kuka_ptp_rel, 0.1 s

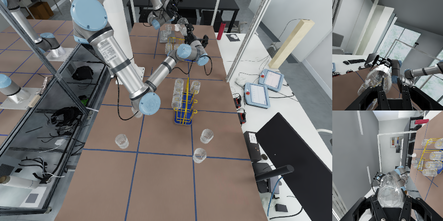R joints 58 -54 102 -142 229 -26, 497 -79 517, -31 94 13, -4 13 -99, 71. L joints -40 -127 -114 -153 -101 -55, 444 -26 545, 36 -92 -16, -79 -39 48, 45. Camera 403 -1122 1004, -2 57 -82, 100 5 1

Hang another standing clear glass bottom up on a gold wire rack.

R: PTP_REL {A1 0.44, A2 -0.15, A3 0.12, A4 0.38, A5 -0.01, A6 0.56}
R: GRIP(40.8)
L: PTP_REL {A1 -0.56, A2 0.14, A3 -0.71, A4 0.64, A5 -0.61, A6 -0.35}
L: GRIP(83.9)
